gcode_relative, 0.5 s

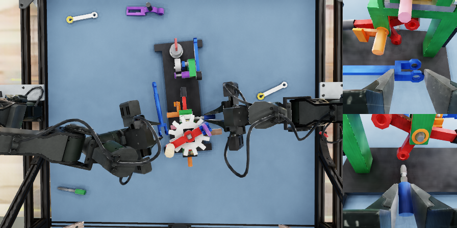R -20 -90 43, -8 86 -51, 100 10 1, 13. L -58 62 82, 13 -71 -70, -98 -18 0, 35. Camera 4 2 697, -2 3 -100, 0 -100 -3

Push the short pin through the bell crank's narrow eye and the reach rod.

T1 G91 G1 X0.0 Y0.0 Z0.0 A0.0 B0.0 C0.0 S0.0
T2 G91 G1 X16.8 Y-24.4 Z-28.9 A-8.5 B-2.0 C-2.7 S0.0
